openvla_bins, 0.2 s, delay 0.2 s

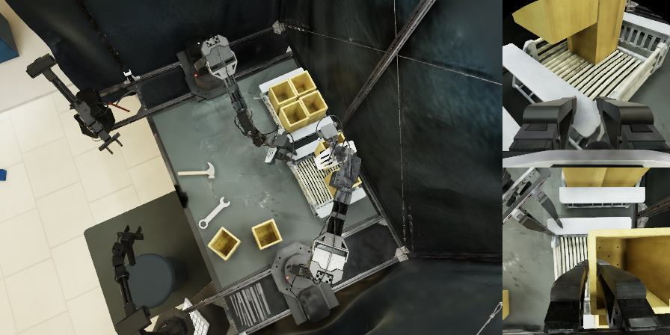R 274 -51 1242, -16 -16 97, 90 -43 7, 7. L 177 -44 1381, 83 45 34, -39 89 -23, 20. Camera 1426, 0 -24 -97

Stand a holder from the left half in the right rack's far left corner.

130 128 129 129 128 128 0 128 128 128 128 128 127 93
